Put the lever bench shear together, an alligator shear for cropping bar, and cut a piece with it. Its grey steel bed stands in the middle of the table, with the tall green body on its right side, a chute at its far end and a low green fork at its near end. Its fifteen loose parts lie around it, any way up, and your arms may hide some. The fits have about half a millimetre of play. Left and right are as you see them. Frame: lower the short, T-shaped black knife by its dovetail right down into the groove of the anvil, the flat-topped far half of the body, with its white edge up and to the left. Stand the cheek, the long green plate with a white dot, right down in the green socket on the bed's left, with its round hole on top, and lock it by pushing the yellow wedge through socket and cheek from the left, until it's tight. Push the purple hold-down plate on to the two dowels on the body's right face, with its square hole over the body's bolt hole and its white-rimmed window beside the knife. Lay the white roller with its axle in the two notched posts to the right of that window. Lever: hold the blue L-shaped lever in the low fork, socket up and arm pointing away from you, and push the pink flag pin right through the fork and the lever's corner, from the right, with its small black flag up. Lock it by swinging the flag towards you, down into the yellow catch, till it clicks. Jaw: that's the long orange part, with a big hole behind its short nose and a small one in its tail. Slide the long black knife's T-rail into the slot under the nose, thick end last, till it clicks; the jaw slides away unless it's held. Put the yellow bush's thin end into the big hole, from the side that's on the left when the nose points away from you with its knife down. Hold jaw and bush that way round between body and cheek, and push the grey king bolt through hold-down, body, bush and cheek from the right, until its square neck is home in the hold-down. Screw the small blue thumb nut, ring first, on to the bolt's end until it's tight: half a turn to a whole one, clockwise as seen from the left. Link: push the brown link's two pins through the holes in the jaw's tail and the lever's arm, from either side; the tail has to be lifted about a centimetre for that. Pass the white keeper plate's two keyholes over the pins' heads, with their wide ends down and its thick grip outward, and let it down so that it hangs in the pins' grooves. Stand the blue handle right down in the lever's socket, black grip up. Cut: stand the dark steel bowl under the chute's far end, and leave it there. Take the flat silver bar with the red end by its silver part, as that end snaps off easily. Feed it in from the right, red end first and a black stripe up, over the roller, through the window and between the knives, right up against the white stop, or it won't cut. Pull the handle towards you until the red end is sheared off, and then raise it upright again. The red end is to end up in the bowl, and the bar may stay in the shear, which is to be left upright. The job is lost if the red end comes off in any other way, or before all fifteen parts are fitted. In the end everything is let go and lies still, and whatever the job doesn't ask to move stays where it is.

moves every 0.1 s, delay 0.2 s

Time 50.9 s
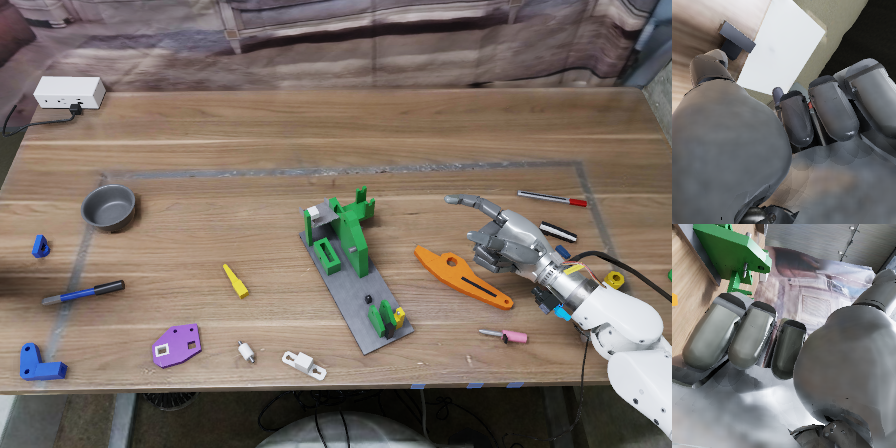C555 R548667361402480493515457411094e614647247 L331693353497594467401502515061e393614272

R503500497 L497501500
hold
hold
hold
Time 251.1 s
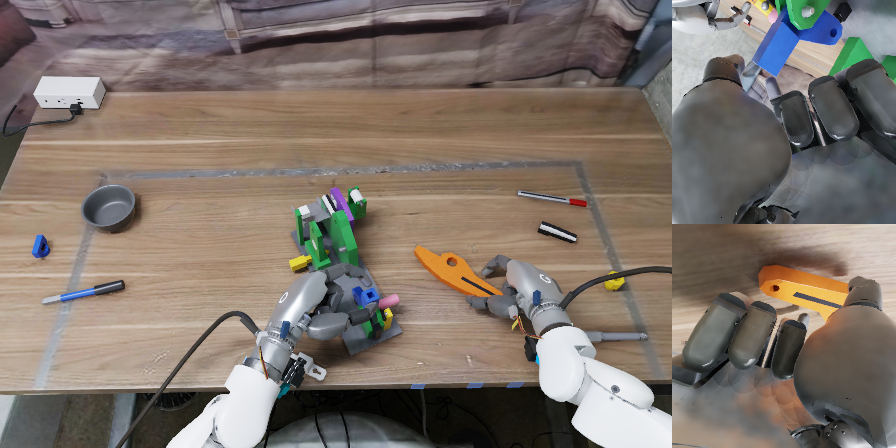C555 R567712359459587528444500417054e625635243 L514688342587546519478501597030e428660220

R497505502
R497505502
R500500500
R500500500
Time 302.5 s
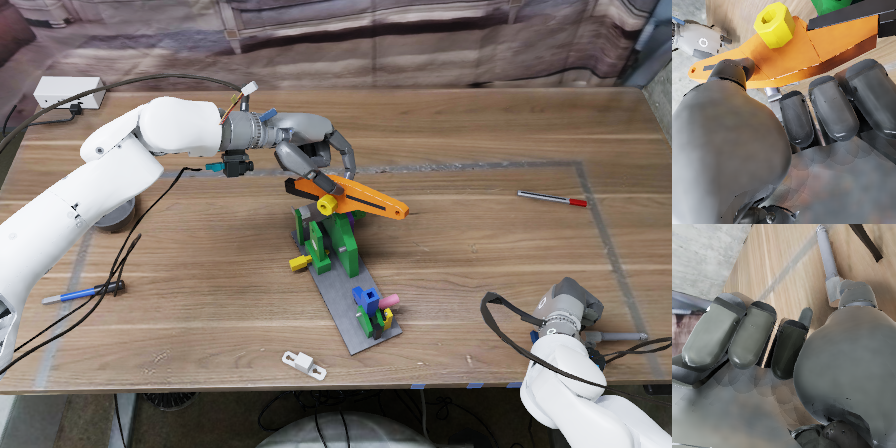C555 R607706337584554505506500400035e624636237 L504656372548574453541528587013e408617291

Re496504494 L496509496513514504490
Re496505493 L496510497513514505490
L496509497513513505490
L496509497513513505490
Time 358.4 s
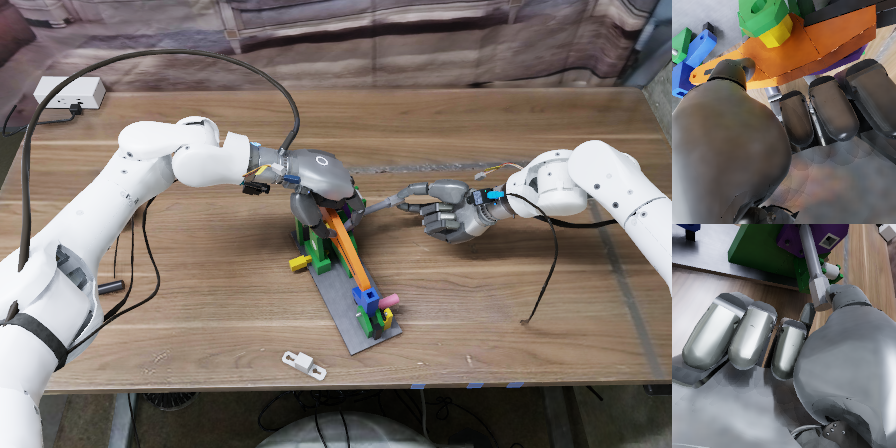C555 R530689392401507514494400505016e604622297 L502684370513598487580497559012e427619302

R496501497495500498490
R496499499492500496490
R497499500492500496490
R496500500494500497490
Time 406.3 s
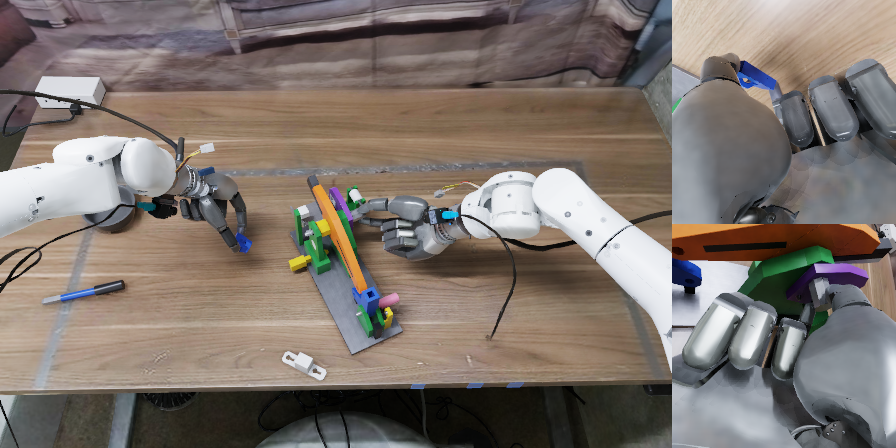C555 R512689383402506516494400504015e604629293 L456695371515585450493551585039e402592293

L508497498490487493490
L508497498490487492490
L508497498490487492490
L508497498490487493490
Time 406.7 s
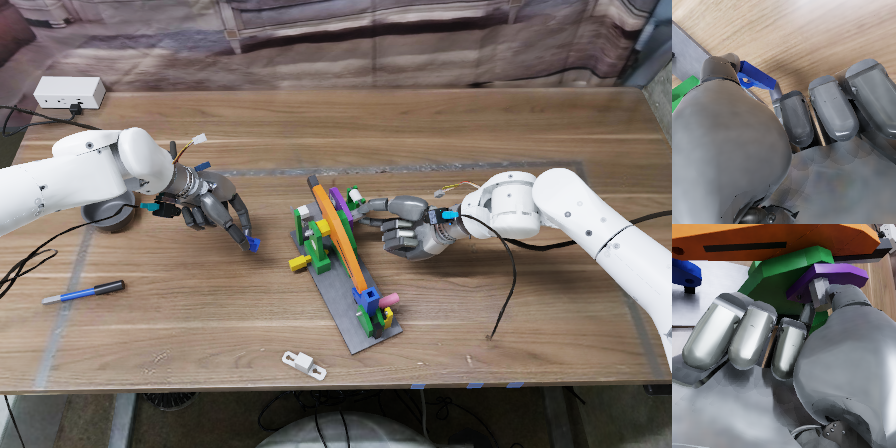C555 R512689383402506516494400504015e604629293 L460694370532576443485563576039e403593294

L509497497490487493490
L509496497490487493490
L508497497490487493490
L508497498490486493490
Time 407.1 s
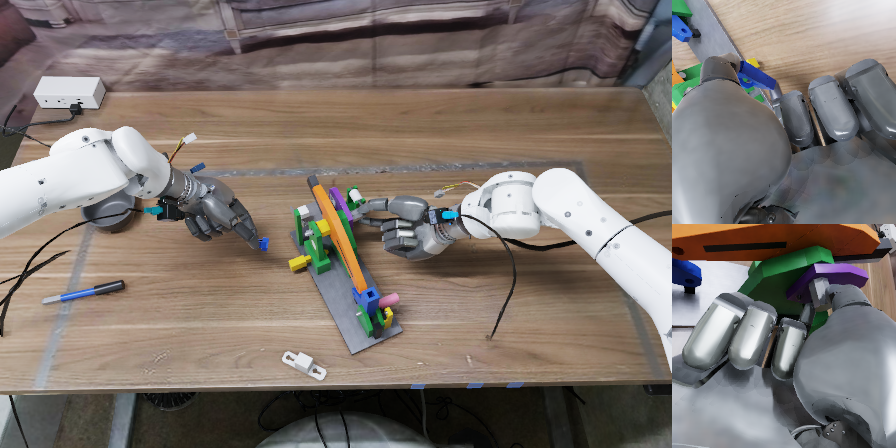C555 R512689383402506516494400504015e604629293 L464692369554560441480577560039e404596294

L508497498490486493490
L507497497490487492490
L506497497490487492490
L506498498490486493490
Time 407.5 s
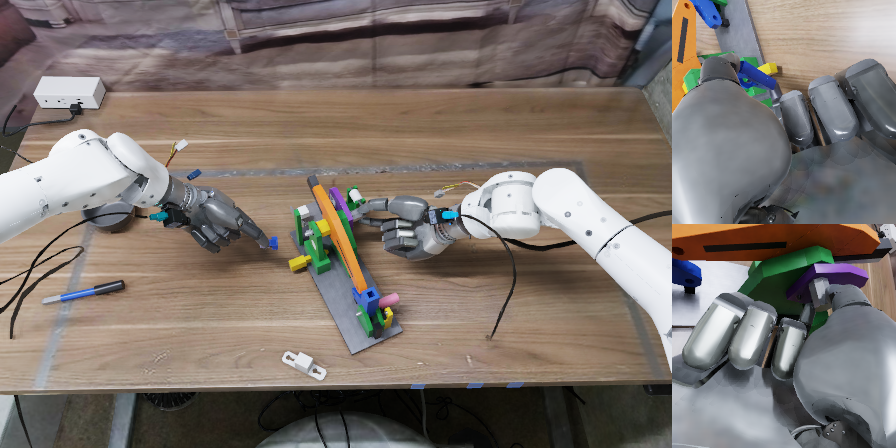C555 R512689383402506516494400504015e604629293 L469690367571544445480588544039e404598294

L507498498490486493490
L508499500493491495490
L507500502496495498490
L508499503498496498490
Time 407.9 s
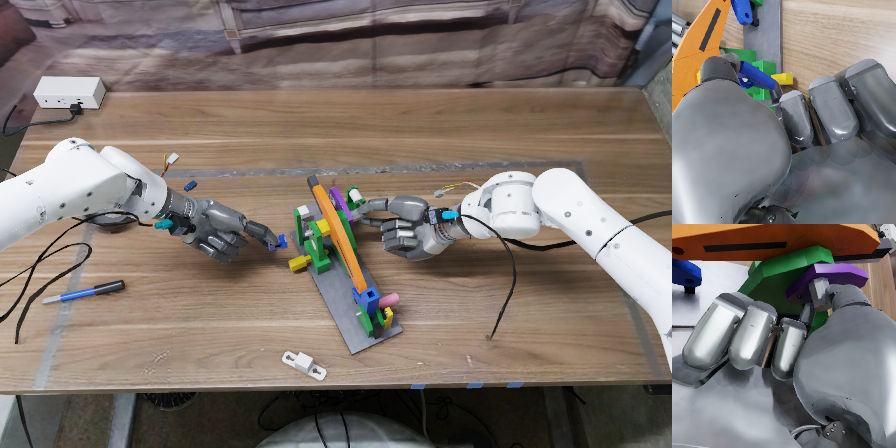C555 R512689383402506516494400504015e604629293 L473689366585527455484595527039e404600293

L507498503498497498490
L506500502498497499490
L507499502498497499490
L507499502498498499490
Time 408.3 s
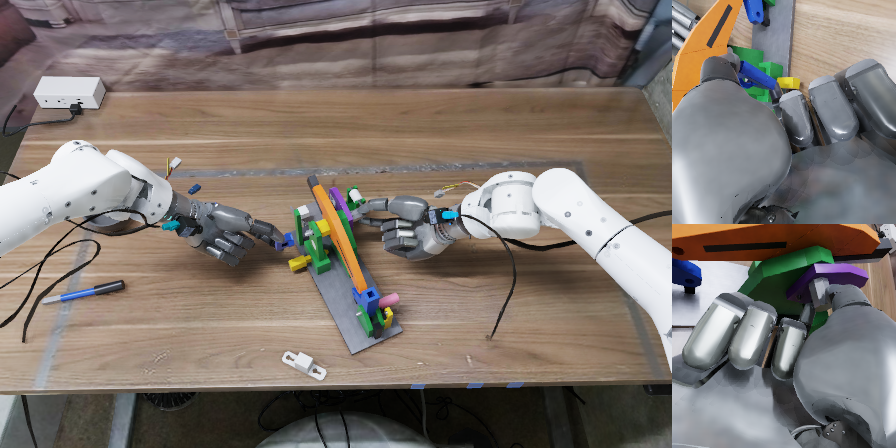C555 R512689383402506516494400504015e604629293 L476689367588523459485596522039e404601293

L505499501
L502500502
hold
hold
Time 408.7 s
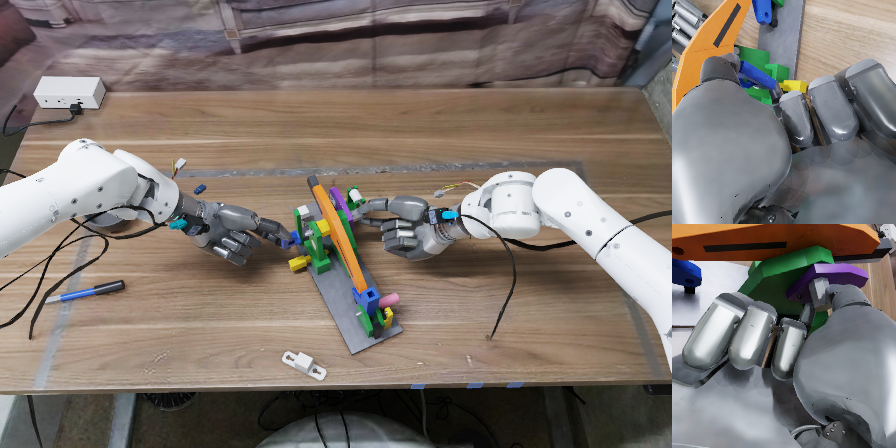C555 R512689383402506516494400504015e604629293 L478689367589521460486597520039e405602294

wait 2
R499500500 L502499501500498499490
R498500499 L504499501501498498490
L505500500
L504500500501499498490
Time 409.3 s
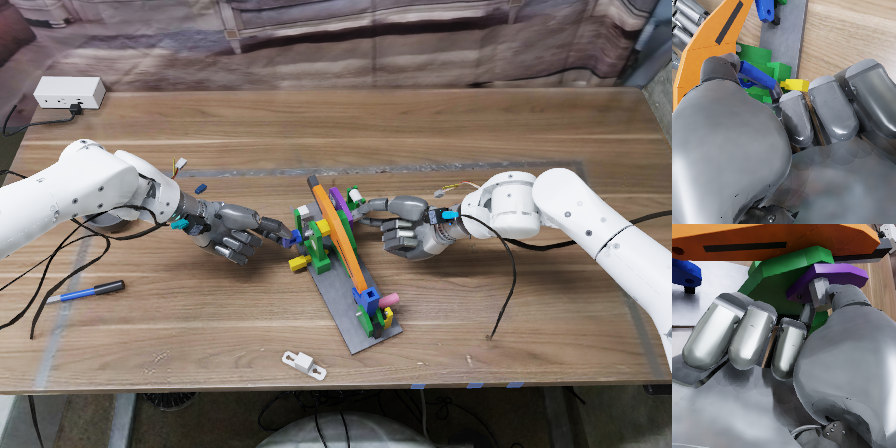C555 R512689383402507516494400504015e604629293 L479689368590520462487597520039e405602294

L503499500
hold
hold
hold
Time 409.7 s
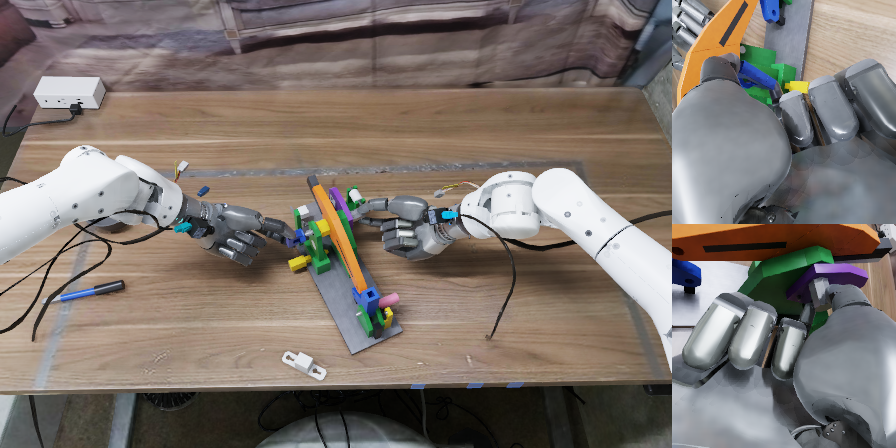C555 R512689383402507516494400504015e604629292 L480689368591519463488597521039e405603293

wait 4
L501501500
L503501501
L503501501
L504500501
L502501501
hold
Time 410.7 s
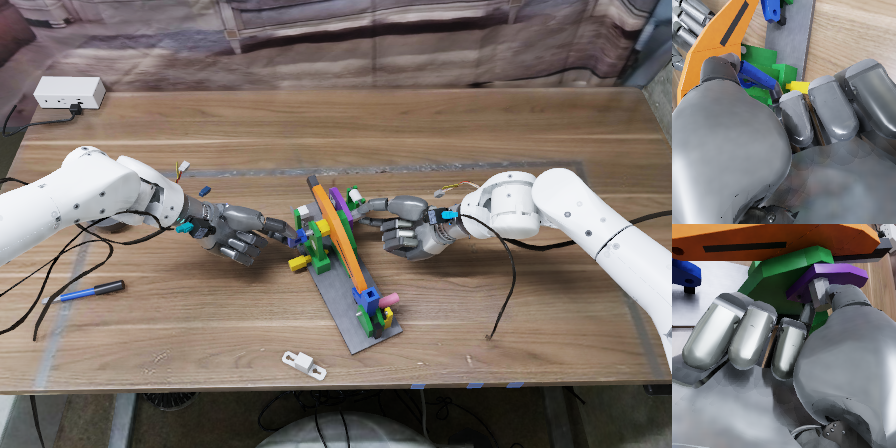C555 R512689383402507516494400504015e604629292 L481689368591519463489597521039e405603293

L501500501
hold
hold
L501499500
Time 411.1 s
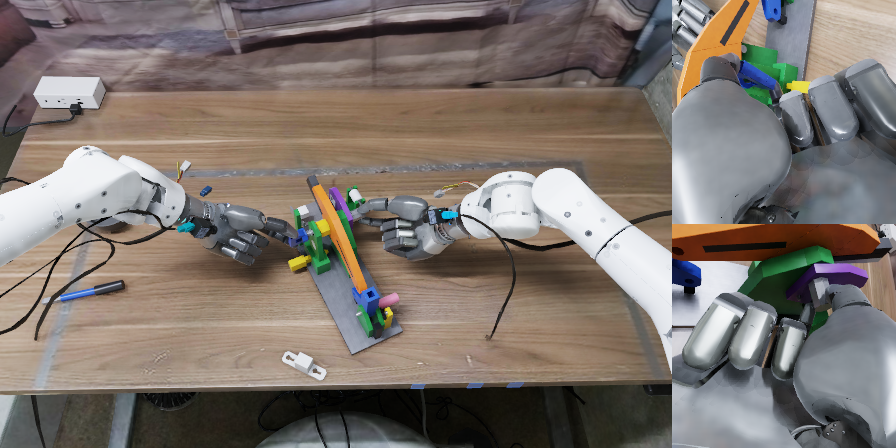C555 R512689383402507516494400504015e604629292 L481689369591519463489597521039e405603294

L501500500
L502500500
hold
L501501500
L501501501
hold
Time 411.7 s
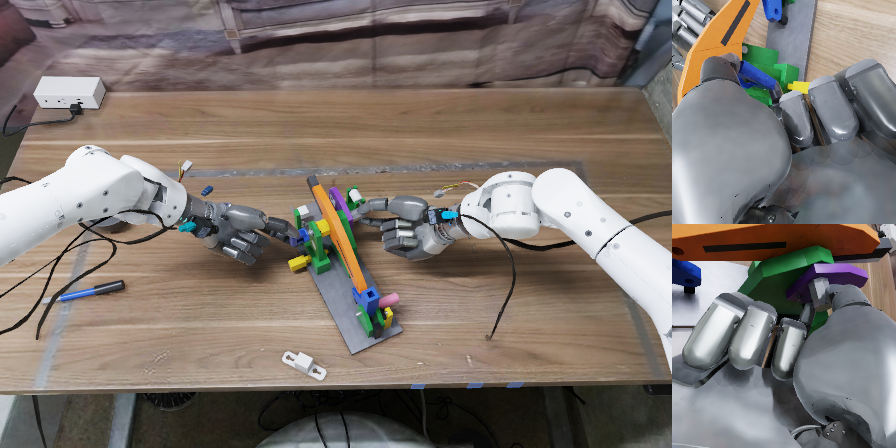C555 R512689383402507516494400504015e604629292 L482689369591519463489597521039e406604294

L500500501
L499500501
hold
L499499500
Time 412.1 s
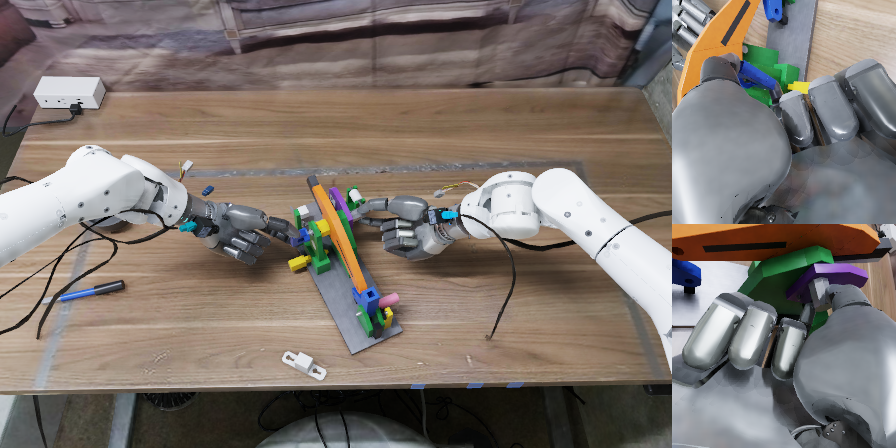C555 R512689383402507516494400504015e604629292 L482689369591519463489597521039e406604294

L500500500
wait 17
L500500499
L500499499
hold
L501500499
L501499499
L501499500
L501499500
hold
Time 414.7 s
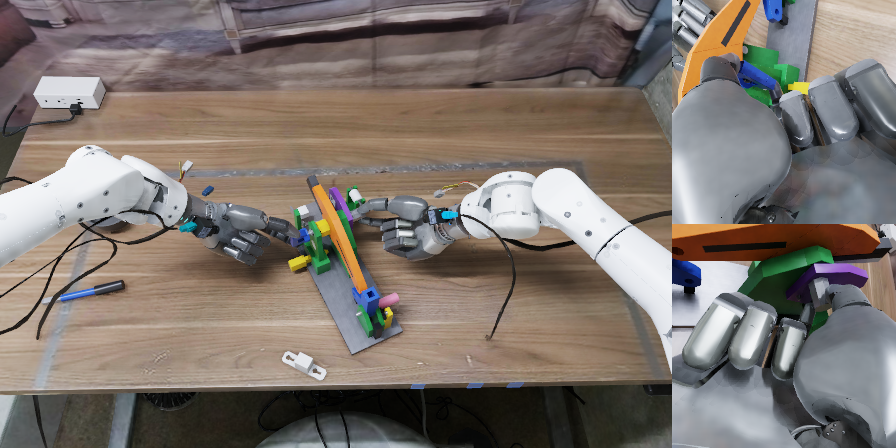C555 R512689383402507516494400504015e604629292 L482689369591519463489597521039e406604294

L502499500
L502500499
L502500500
L501501500
L501501501
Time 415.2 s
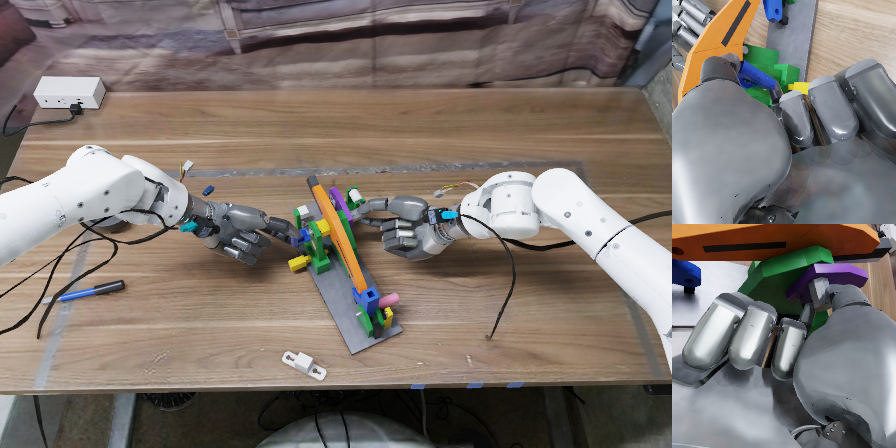C555 R512689383402507516494400504015e604629292 L482689369591519463488597521039e406603294

hold
L501501501
L500500501
L500500500
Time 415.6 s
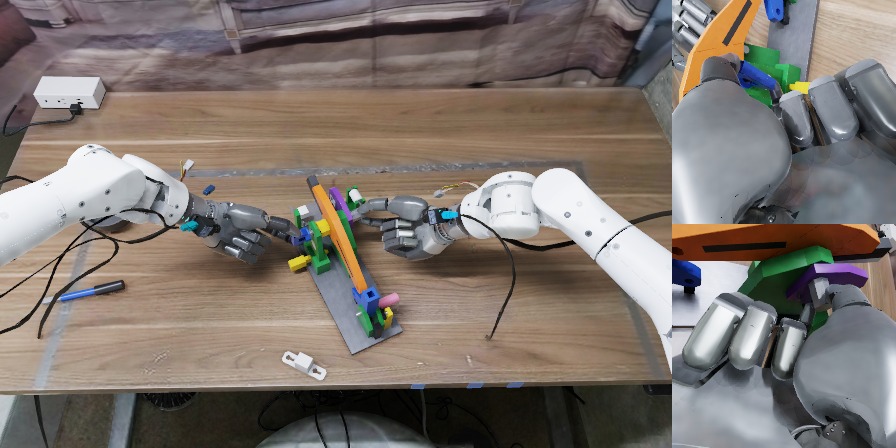C555 R512689383402507516494400504015e604629292 L482689369591519463489597521039e406604294

L500499499
L500500499
L501500500
hold
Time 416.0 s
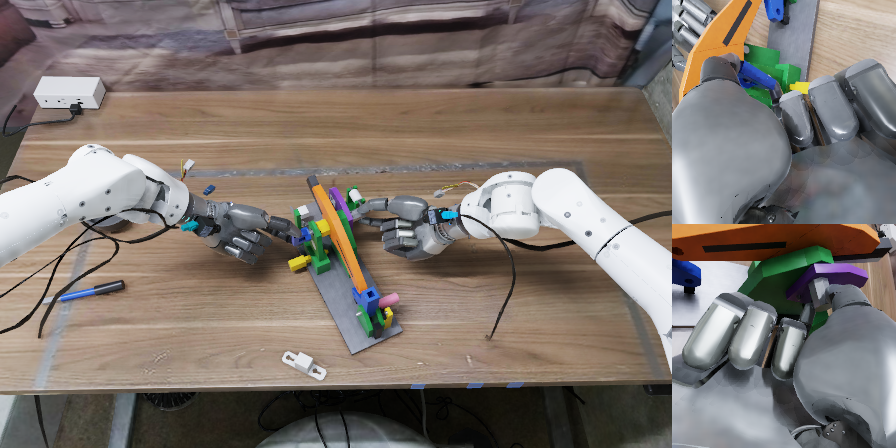C555 R512689383402507516494400504015e604629292 L483689369591519463488597521039e406604294

hold
hold
hold
L500500500
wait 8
L501501500
hold
hold
hold
L501501500
hold
L501501501
hold
hold
hold
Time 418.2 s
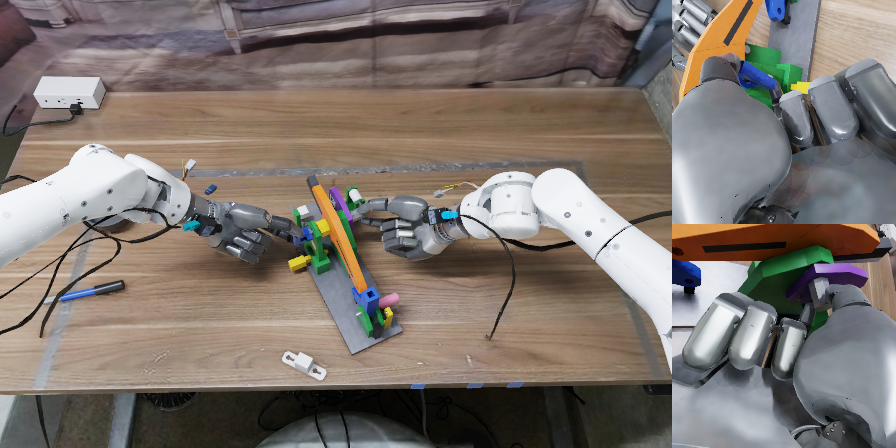C555 R512689383402507516494400504015e604629292 L483689369591519463489597521039e406604294

L500500500
L501500500
hold
hold
hold
L501500500
hold
L500500500
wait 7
L500500500507500503490
L500500500515500506490
L501500499518500508490
L501500498518500508490
L501500498517500507490
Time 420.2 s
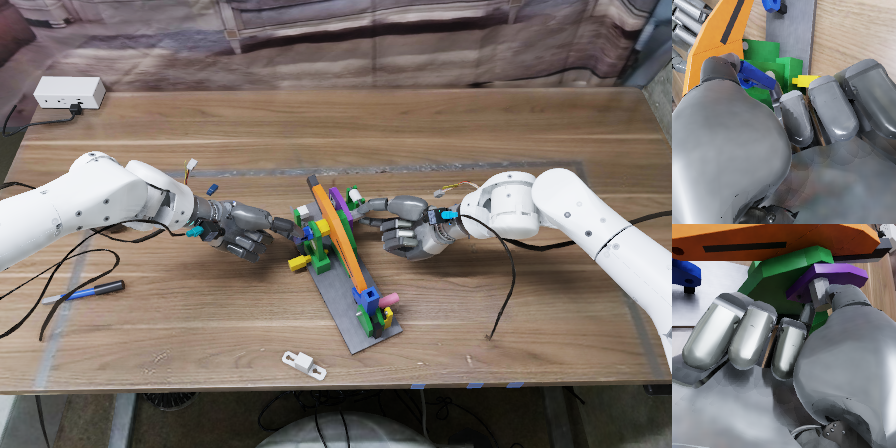C555 R512689383402507517494400504015e604629292 L484689370589529466482593533039e403603291

L501500498517500507490
L501500498517500507490
L501500497517500507490
L501500497517500507490
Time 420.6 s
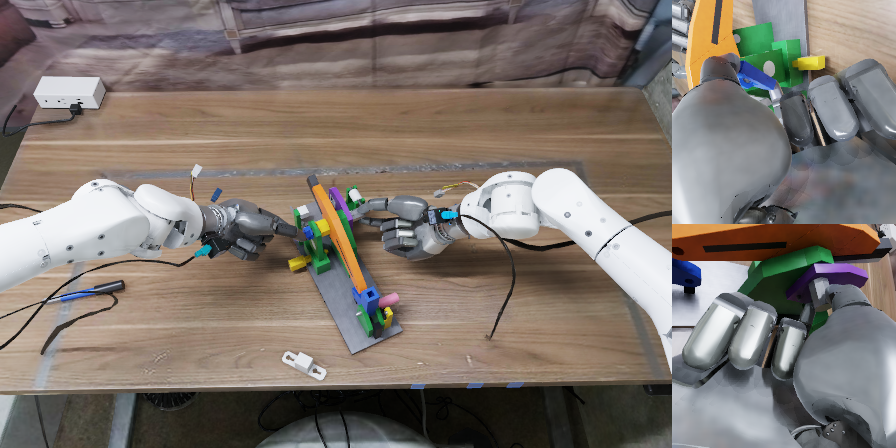C555 R512689383402507517494400504015e604629292 L484689370585545474473581552039e398603285

L501500497517500507490
L501500497517500507490
L502501497517500507490
L502501497517500507490
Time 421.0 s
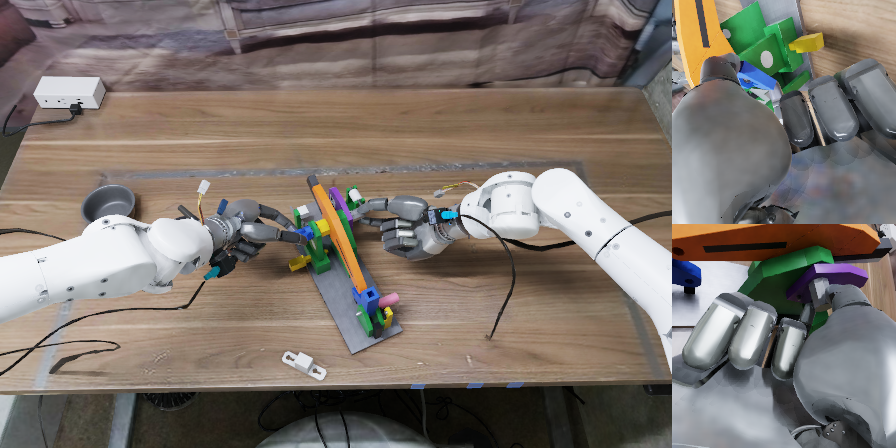C555 R512689383402507517494400504015e604629292 L484689370578562490463558572039e395605280

L501501497516500507490
L501501497516500507490
L501501497516500507490
L502502497517500507490
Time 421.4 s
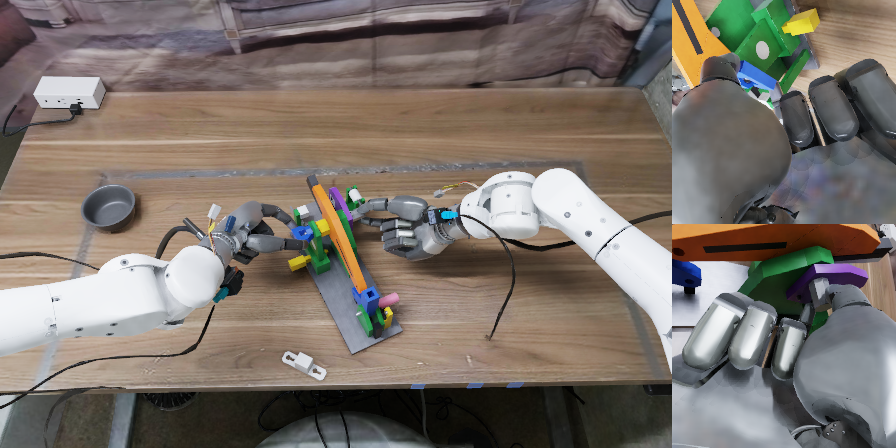C555 R512689383402507517494400504015e604629292 L484689369569572506457534584039e394608278

L502502497517500507490e504520494
L502502497516500507490e505523493
L502502497516500506490
L502502498516500506490
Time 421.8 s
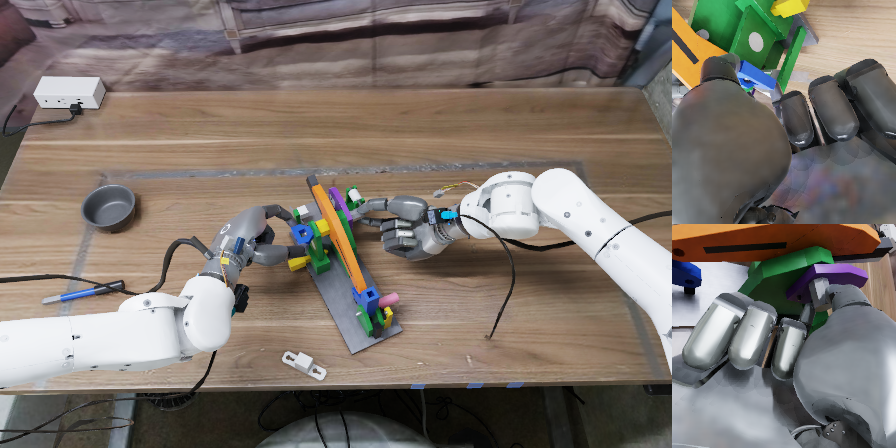C555 R512689383402507516494400504015e604629292 L484689369560576525455506589039e396614277

L502503498516500507490
L502503498517500507490e508531485
L502503498517500507490e508539474
L502503498516499506490
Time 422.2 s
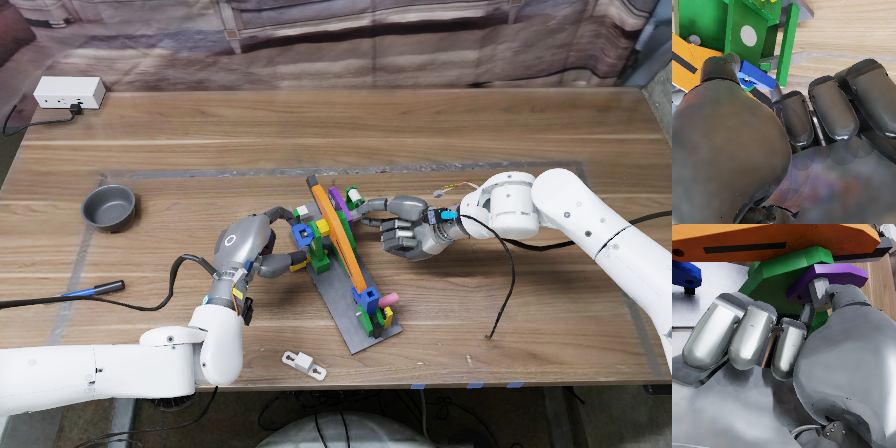C555 R512689383402507516494400504015e604629292 L484689369552575541456483588039e399621276

L502503498515499506490
L502503498515500506490
L502503499516500506490
L501503499516500506490e522536469
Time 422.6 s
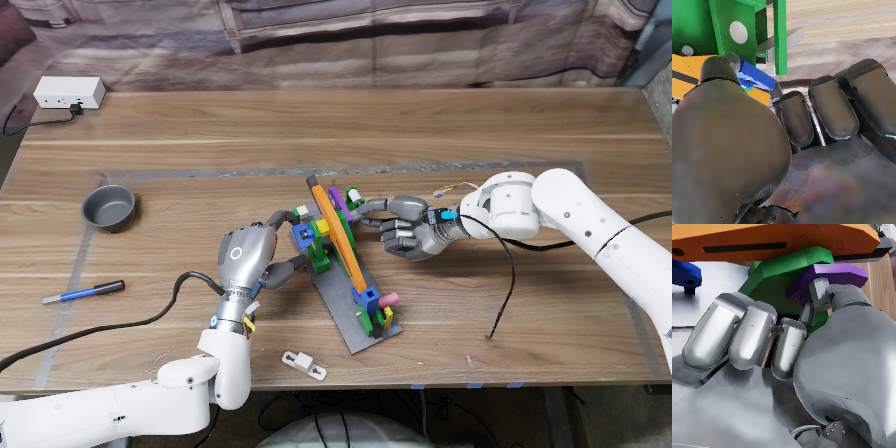C555 R512689383402507516494400504015e604629292 L484690369542567561461453579039e404637265

L501503499516499505490
L501503498509499502490
L501503498
L502502499
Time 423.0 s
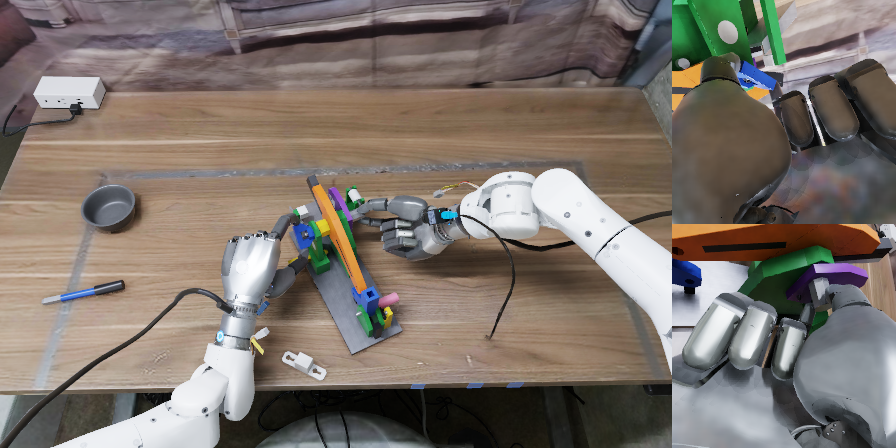C555 R512689383402507516494400504015e604629292 L484690370535556575467432566039e412649256

L502502499
L502502498
L502502498
L502502498
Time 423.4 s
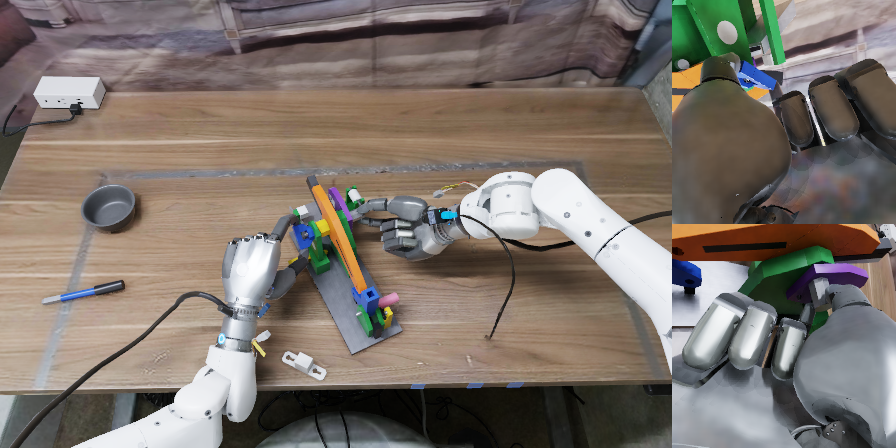C555 R512689383402507516494400504015e604629292 L484690370535554576467431565039e413650255

L502502498
L502502499499501500523
L502502499499501500523
L502502498499501500519
L499499500
L498499501
L498500501
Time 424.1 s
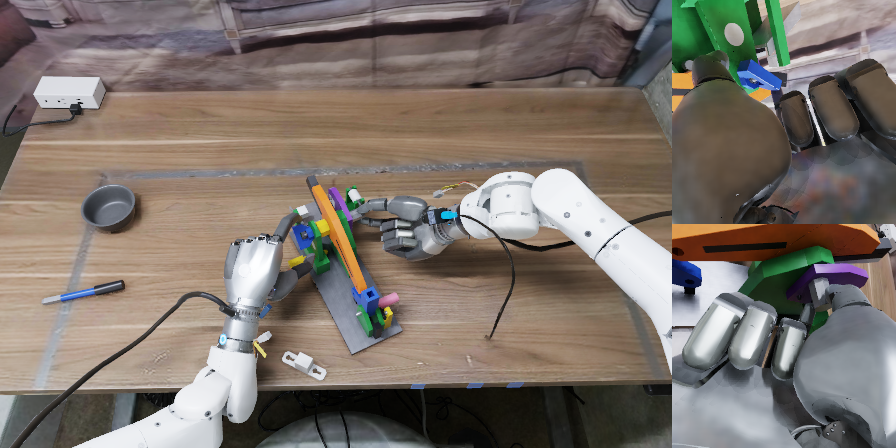C555 R512689383402507516494400504015e604629292 L485691369536555575467432566057e413650255

L498500501
L497494497
L495490494
L494482488
L492475484e485496474
L489475493497501493467e487496475
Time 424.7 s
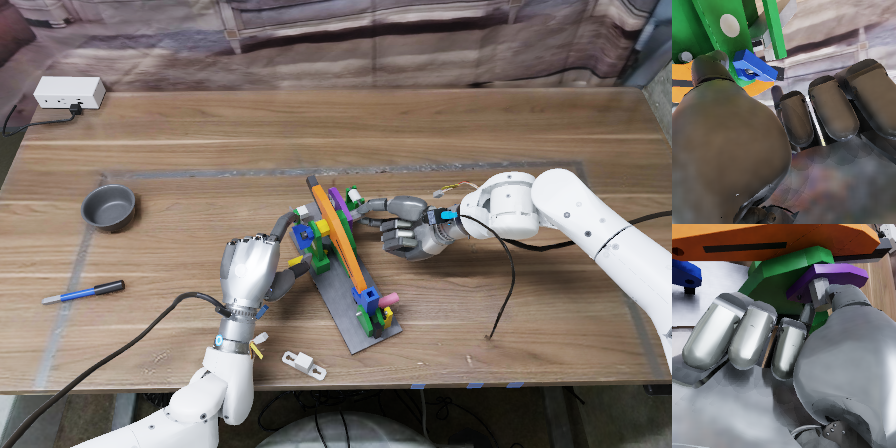C555 R512689383402507516494400504015e604629292 L484688367536555575467432565057e411649253

L483479504493501485467
L481478512492501484490
L484477512493502484500
L485477511493503484500e494496489
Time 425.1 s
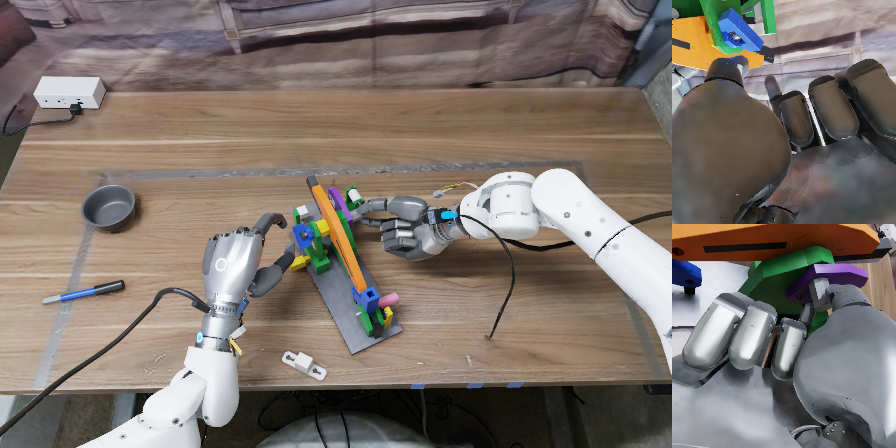C555 R512689383402507516494400504015e604629292 L479679366544555571460441570024e405646246

L484478511493503485500e495498487
L481478511493501484500
L483477511493501484500
L485478511493502484500
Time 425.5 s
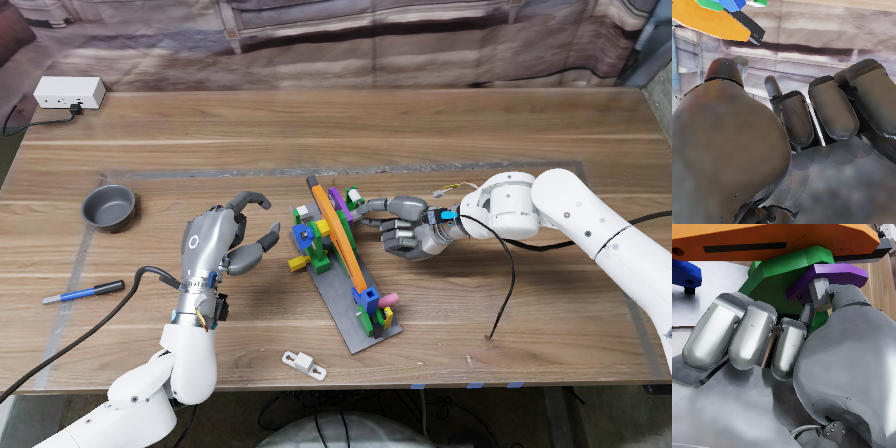C555 R512689383402507516494400504015e604629292 L473671370559550563451460577024e402643243

L485477510493503484500
L484478510493503485500
L484479510494502486500e495495497
L487482509492502487500e495495497
